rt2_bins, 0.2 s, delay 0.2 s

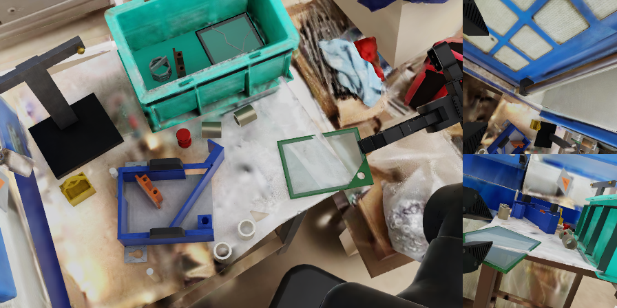R 128 -446 42, 64 73 -23, 8 -36 -93, 31. L 265 227 540, 56 -11 -82, -18 -98 1, 108. Camera 178 19 1032, 16 -31 -94, -88 -47 0

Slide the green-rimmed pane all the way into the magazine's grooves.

0 119 123 122 150 131 117 184 128 128 128 128 128 128 0
